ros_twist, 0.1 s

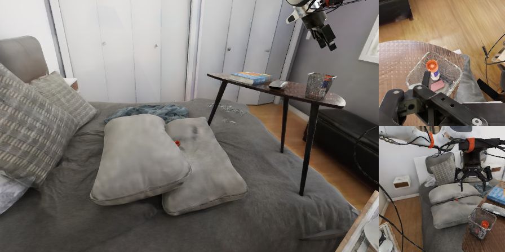R 442 -351 195, -46 -46 -76, -68 73 -3, 88. Camera 81 647 245, 70 -56 -44, -60 -80 6

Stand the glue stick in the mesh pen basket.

finished: true
